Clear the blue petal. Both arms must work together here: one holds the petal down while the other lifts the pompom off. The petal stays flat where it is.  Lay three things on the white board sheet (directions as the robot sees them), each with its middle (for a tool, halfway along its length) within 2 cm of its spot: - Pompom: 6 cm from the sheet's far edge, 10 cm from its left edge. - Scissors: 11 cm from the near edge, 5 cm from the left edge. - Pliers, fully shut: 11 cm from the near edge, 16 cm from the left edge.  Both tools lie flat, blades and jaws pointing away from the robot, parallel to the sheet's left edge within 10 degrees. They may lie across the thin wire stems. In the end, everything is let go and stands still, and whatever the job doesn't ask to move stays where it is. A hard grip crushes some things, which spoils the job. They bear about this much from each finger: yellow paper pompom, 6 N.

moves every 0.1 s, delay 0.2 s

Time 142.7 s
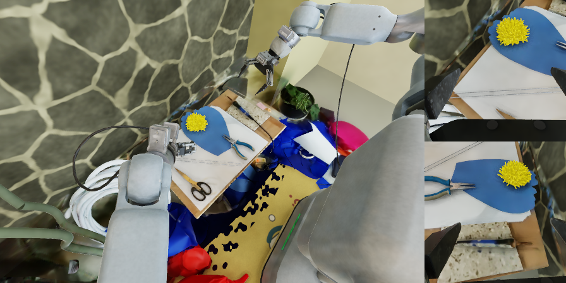C559 R530651403441573466431477569102e655583389 L469649345506572569598508483102e468595202

R482513501504488497500 L504514532494507500500
R480516502503490497500 L503516531495507500500
R478519503503492497500 L502517531495506500500
R476520503503492498500 L503518531495506500500e499483547
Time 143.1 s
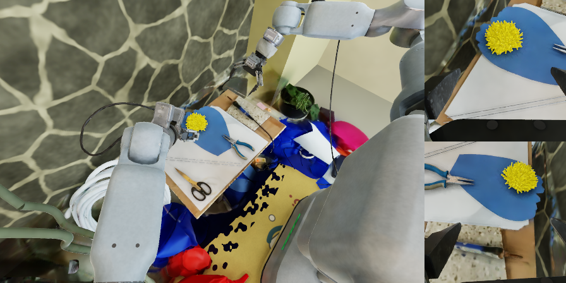C559 R521656403450577461420476555102e641581394 L473654359514577562595507471102e464589221

R487513502501495498500 L501510519497503500500e500479530
R487517502502495498500 L497512516496503501500
R480523503503493498500 L499517521496505500500
R473527500503491498500 L506520529495507499500
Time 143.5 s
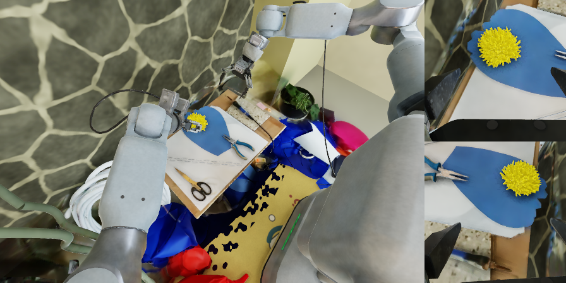C559 R514661404455580459415476547102e627581398 L474660368518580557593504464102e464585237

R486518503502495498500 L499513516497503500500e506488530
R490518503501495498500 L496509510498501501500e505486520
R488520503502494498500 L494507506498501502500
R486522501502494498500 L501507509498502500500
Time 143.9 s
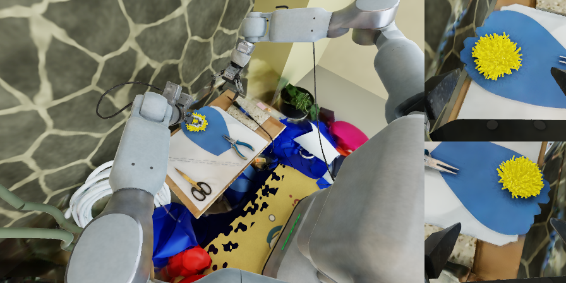C559 R506669404461581457410476537102e614583399 L476665376522583552591502458102e466582249

R491518503502496498500 L500506507
R493515503502497498500 L499506506499501500500e504491513
R496509501 L499504503e504488510
R497508501500498499500 L497501500
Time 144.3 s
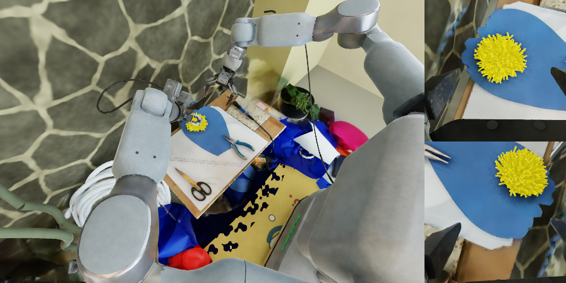C559 R501675404466583457407477530102e605585399 L478667379524583550590500456102e468580254

R498508502e488497498 L497500499
R497508500500498499500e488496498
R498506503
R496503502501499500500 Le502490504
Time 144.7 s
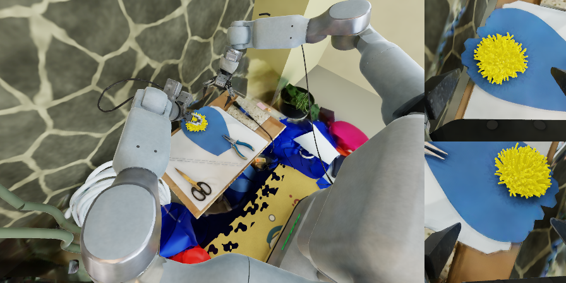C559 R499679404468584456406478527102e601586398 L477667379524584550589501455102e469578256

R497504501 Le503488504
R498506500501498500500 L498501499
R498507501
R499505501
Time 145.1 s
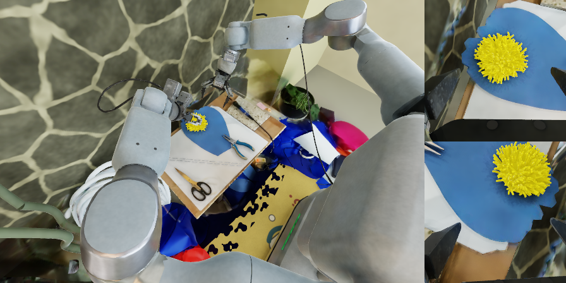C559 R498679404468584456406477525102e598586398 L477667379523584549589501455102e469576256

R501503501
hold
hold
hold
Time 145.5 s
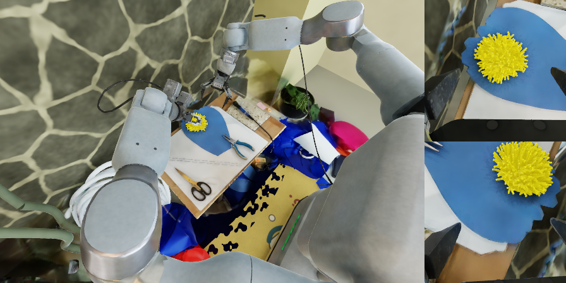C559 R497680404468584456406477524102e597586397 L477667379524584550590501456102e469575256

hold
hold
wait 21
R498504499500500499460 L501507505
R497508497500500499460 L503514509
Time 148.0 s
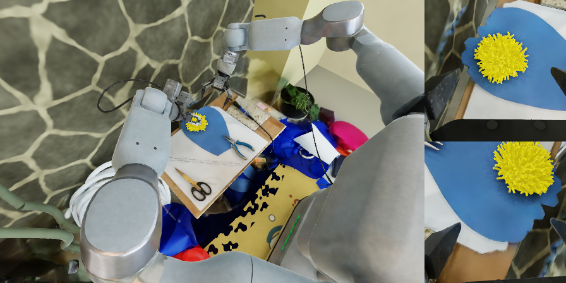C559 R498681404469584456406477524097e597587397 L477668379524584550589501455102e470576258

R496510496500500500460 L504524513
R496510497500500500460 L502527514
R498506498500500500460 L500520509
R497506498500500500460 L499515505500500500495
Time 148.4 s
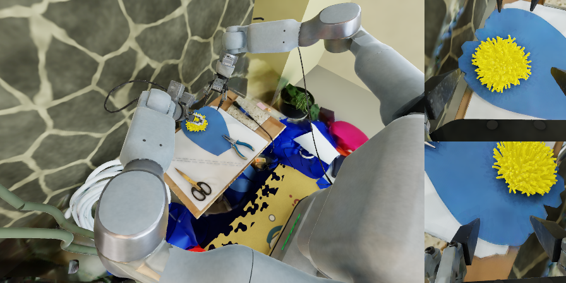C559 R497684403469584456406478524048e596588397 L479675384524583550589501455102e471579261

R497508498500500500468 L498515505500500501495
R498507497500499500481 L500512503
R498506498e494498498 L500511503500499500492
R498506499e493497498 L498511503500499500493
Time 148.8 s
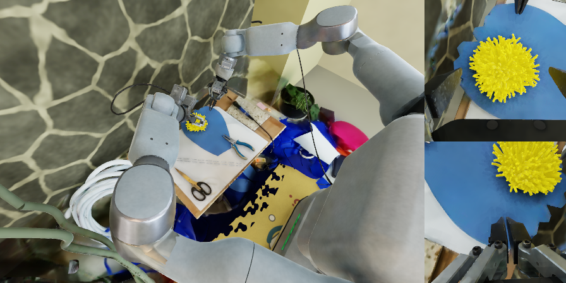C559 R496687403469584456406478524000e594589397 L480680386524584549589501454098e472583265

R498505500 L500512502500500500495
R498502501 L500508502
R497501500 L499507501499499500495
R498503499 L499506501499499500495
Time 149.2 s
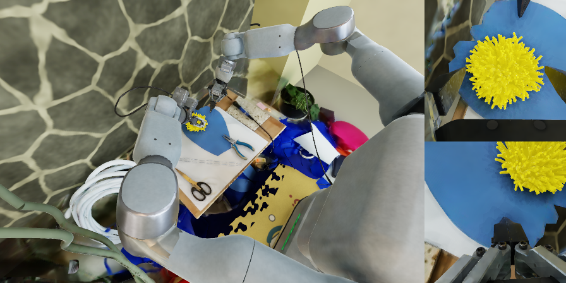C559 R496689403469584456405478524000e592589396 L480684387524583550589501455091e473586267

R498504499 L499506501
R499504499 L498506501
R499503499 L499506501
R499503499 L500506501
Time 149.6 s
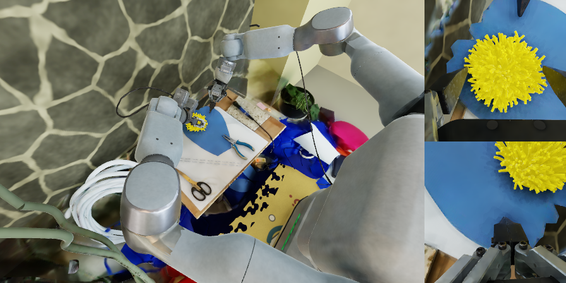C559 R496690403469584456406478524000e592589396 L480685388523584549589501455087e474587268

R499503499 L499505500e500508499
R499502499 L498503500500500500492e499507498
L499500500501500499492
L497499500500500500494
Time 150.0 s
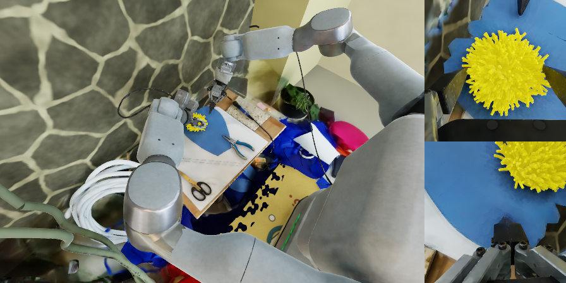C559 R495691402469584456406477524000e592590396 L481687388524584549589501455085e474589268

L497500499
hold
hold
hold
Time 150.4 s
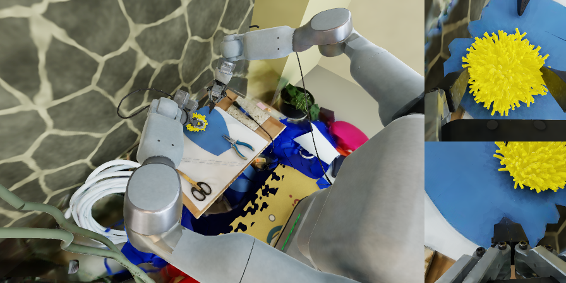C559 R495691402469584456406477524000e592590396 L480687388524584549589501455079e474589268

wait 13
L500500500500500500495
L500500500500500500495
L500500500500500500495
L500500500500500500495
L500500500500500500495
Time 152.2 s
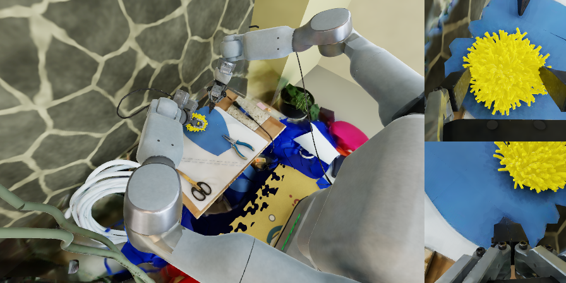C559 R495691402469584456406477524000e591590396 L480687388524584549589501455074e474589268

L500500500500500500495
L500500500500500500495
L500500500500500500495
L500500500500500500495
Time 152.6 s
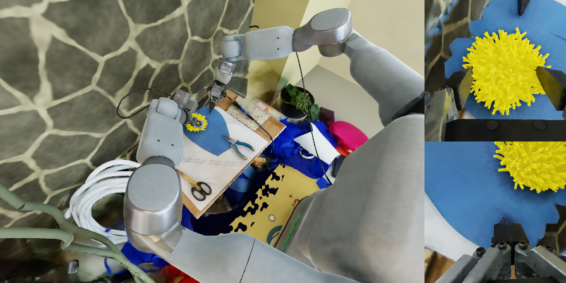C559 R495691402469584456406477524000e591590396 L480687388524584549589501455069e474589268

hold
hold
hold
hold
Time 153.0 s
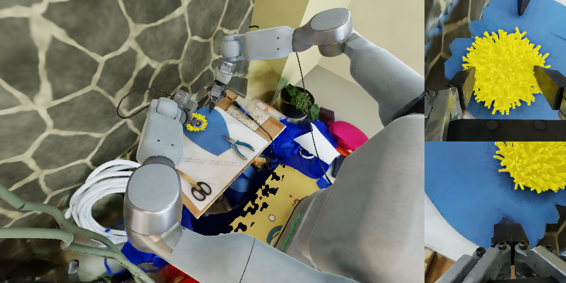C559 R495691402469584456406477524000e591590396 L480687388524584549589501455065e474589268

hold
L500493499
L499487498
L498479498
L498477497
L499478498
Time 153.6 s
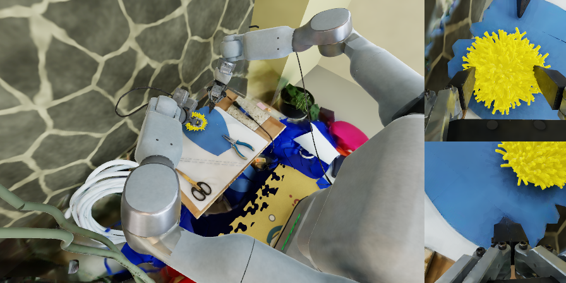C559 R495691402469584456406477524000e591590396 L480683387524584549589501455065e473587267

L500481498
L501489498
L501495499
hold
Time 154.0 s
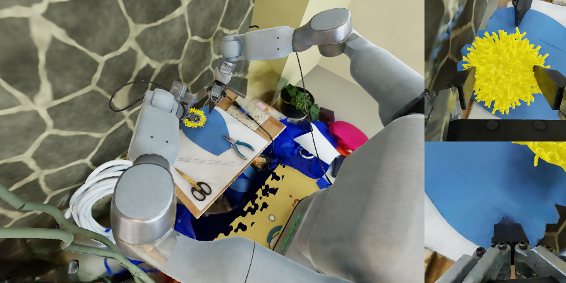C559 R495691402469584456406477524000e591590396 L479676387523584549589501455065e472583265

hold
hold
hold
hold
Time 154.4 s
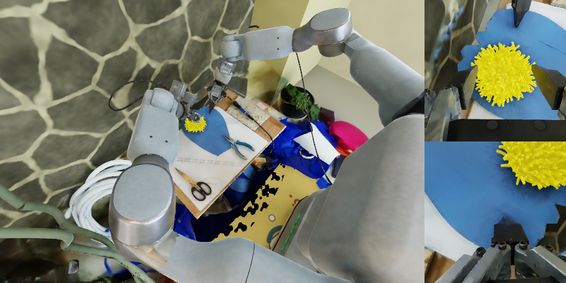C559 R495691402469584456406477524000e591590396 L479676387524584549589501455065e472582265

hold
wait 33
L501504500500500500512
L502508501500500500512
L502512501500500500518
